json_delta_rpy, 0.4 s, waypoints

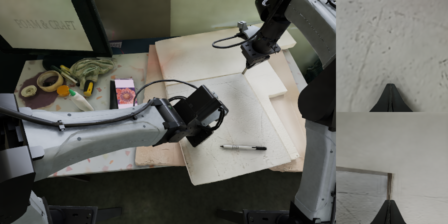R 486 -270 103, 7 0 -100, 37 -93 2, 1. L 268 -94 60, 30 -44 -85, -83 -56 -1, 0. Camera 57 2 571, 46 1 -89, 2 -100 -1

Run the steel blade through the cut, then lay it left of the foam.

{"right": {"position": {"x": 3.8, "y": 8.4, "z": 20.5}, "rotation": {"roll": -4.9, "pitch": -0.6, "yaw": 50.6}, "grip": 0.00}, "left": {"position": {"x": -3.8, "y": 2.9, "z": -8.7}, "rotation": {"roll": 1.4, "pitch": 1.8, "yaw": -0.6}}}
